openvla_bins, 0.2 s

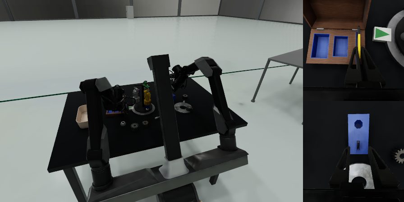R 165 -75 1233, -28 50 82, 83 -30 47, 29. L -210 49 1107, -9 13 99, 99 -6 9, 4. Camera 680, 0 -85 -53

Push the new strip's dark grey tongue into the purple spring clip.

126 135 135 127 128 127 69 129 132 129 131 128 129 0
